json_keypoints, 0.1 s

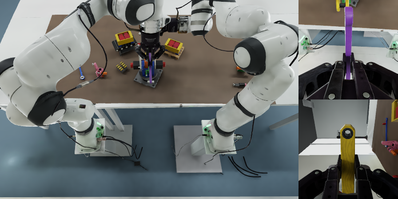R 480 34 294, -2 100 0, -1 0 -100, 23. L 188 18 343, -25 1 -97, 5 -100 -2, 10. Camera -294 6 982, 42 2 -91, 1 -100 -2
{"right": {"points": [482.4, -86.1, 294.4, 480.1, 33.9, 315.5, 479.8, 33.8, 272.7]}, "left": {"points": [217.2, 16.6, 459.1, 188.3, 3.1, 342.5, 186.8, 32.9, 343.2]}}

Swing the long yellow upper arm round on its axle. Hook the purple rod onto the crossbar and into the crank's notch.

{"right": {"points": [482.4, -86.1, 294.3, 480.0, 33.9, 304.3, 479.9, 33.8, 284.0]}, "left": {"points": [219.8, 17.5, 459.6, 190.1, 8.7, 343.3, 189.2, 28.7, 343.7]}}
